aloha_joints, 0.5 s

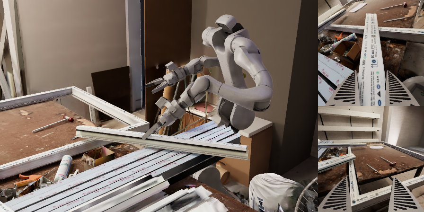R joints -142 5 9 -166 4 -25 7, 359 -263 252, 93 0 -36, 0 -100 1, 119. L joints 66 62 17 -139 -56 64 15, 515 168 141, 64 -25 -72, -61 -74 -29, 79. Camera 997 1693 887, -31 -89 -34, -94 34 0
[1.145, 1.079, 0.303, -2.425, -0.986, 1.119, 0.256, 0.66, -2.485, 0.080, 0.154, -2.905, 0.066, -0.437, 0.122, 0.99]

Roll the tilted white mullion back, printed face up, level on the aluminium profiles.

[1.119, 1.139, 0.230, -2.221, -1.101, 1.013, -0.006, 0.33, -2.485, 0.080, 0.154, -2.905, 0.066, -0.437, 0.122, 0.99]
